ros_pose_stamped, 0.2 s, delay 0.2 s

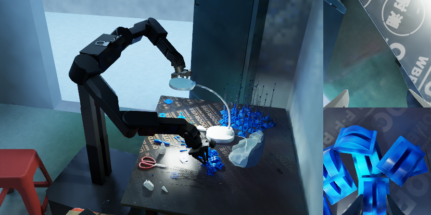R 651 -214 25, 53 -9 -84, -17 -99 0, 23. L 338 385 73, 25 -11 -96, -42 -91 0, 59. Camera 880 -1461 1204, -29 77 -56, 94 35 0
right_pose: {position: {x: 0.6506, y: -0.2136, z: 0.0251}, orientation: {x: 0.956, y: -0.082, z: 0.280, w: 0.025}}
right_gripper: {position: 0.0229}
left_pose: {position: {x: 0.3380, y: 0.3854, z: 0.0726}, orientation: {x: 0.967, y: -0.214, z: 0.135, w: 0.028}}
left_gripper: {position: 0.0593}

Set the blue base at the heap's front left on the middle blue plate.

right_pose: {position: {x: 0.6502, y: -0.2136, z: 0.0244}, orientation: {x: 0.956, y: -0.082, z: 0.280, w: 0.025}}
right_gripper: {position: 0.0358}
left_pose: {position: {x: 0.3378, y: 0.3851, z: 0.0726}, orientation: {x: 0.967, y: -0.214, z: 0.135, w: 0.028}}
left_gripper: {position: 0.0602}
